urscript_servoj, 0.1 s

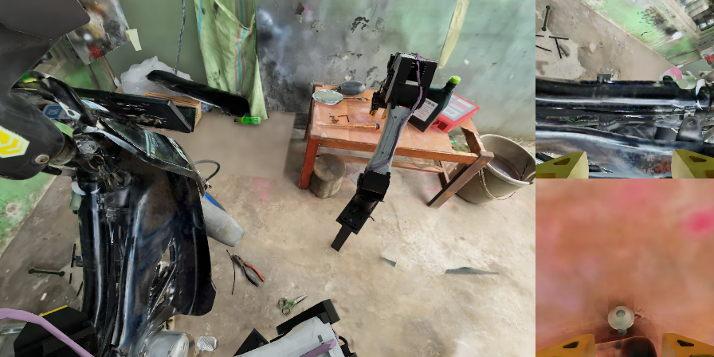R joints -70 128 106 -66 0 -3, 154 -720 435, 2 -2 -100, -92 -39 -1, 31. L joints 60 54 89 -79 48 -21, 188 388 784, 89 5 -45, 41 -53 74, 39. Camera -28 231 1151, 38 -45 -81, -76 -64 0
servoj([-1.2188, 2.2418, 1.8477, -1.1551, -0.0072, -0.0493]) # right
rq_move(171) # right
servoj([1.0495, 0.9346, 1.5570, -1.3705, 0.8453, -0.3751]) # left
rq_move(150) # left

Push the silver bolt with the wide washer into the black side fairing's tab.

servoj([-1.2163, 2.2437, 1.8037, -1.1072, -0.0029, -0.0482]) # right
rq_move(173) # right
rq_move(147) # left
